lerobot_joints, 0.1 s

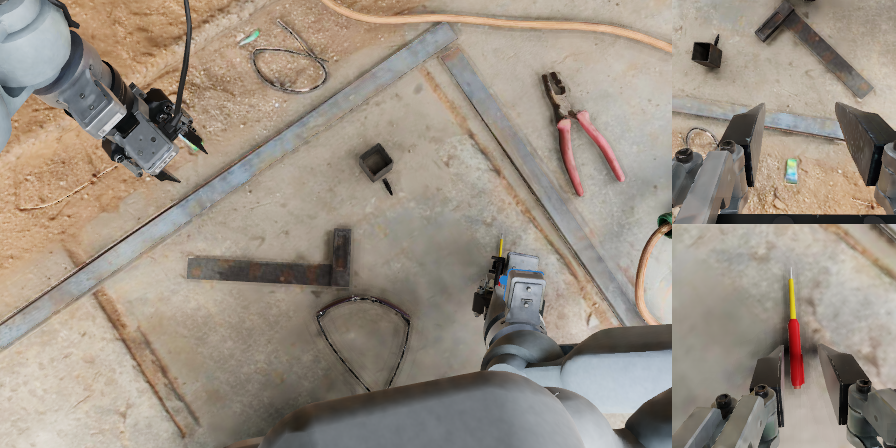R joints -49 42 -60 98 86 23 58, 229 -232 9, 45 -15 -88, -31 -95 1, 24. L joints -12 -44 70 -80 -10 -31 67, 412 147 251, -30 -38 -87, -55 82 -17, 45. Camera 109 27 1451, 16 -3 -99, -19 -98 0
{"right_j1.pos": -49.4, "right_j2.pos": 42.4, "right_j3.pos": -60.2, "right_j4.pos": 98.4, "right_j5.pos": 86.2, "right_j6.pos": 23.0, "right_j7.pos": 58.3, "right_grip.pos": 24, "left_j1.pos": -11.6, "left_j2.pos": -43.8, "left_j3.pos": 70.0, "left_j4.pos": -79.6, "left_j5.pos": -10.5, "left_j6.pos": -31.1, "left_j7.pos": 67.1, "left_grip.pos": 45}

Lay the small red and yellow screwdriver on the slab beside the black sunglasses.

{"right_j1.pos": -49.4, "right_j2.pos": 42.5, "right_j3.pos": -60.1, "right_j4.pos": 98.3, "right_j5.pos": 86.3, "right_j6.pos": 23.1, "right_j7.pos": 58.2, "right_grip.pos": 23, "left_j1.pos": -11.6, "left_j2.pos": -43.8, "left_j3.pos": 70.0, "left_j4.pos": -79.6, "left_j5.pos": -10.5, "left_j6.pos": -31.1, "left_j7.pos": 67.1, "left_grip.pos": 46}
